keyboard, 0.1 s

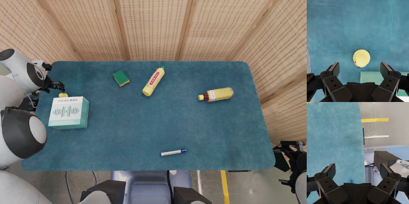R 424 537 -18, 2 100 0, -8 0 -100, 85. L -570 799 379, -1 100 0, 100 1 7, 78. Camera 881, 1 93 36, 100 -1 0

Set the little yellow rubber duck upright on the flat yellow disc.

L> r4 z7
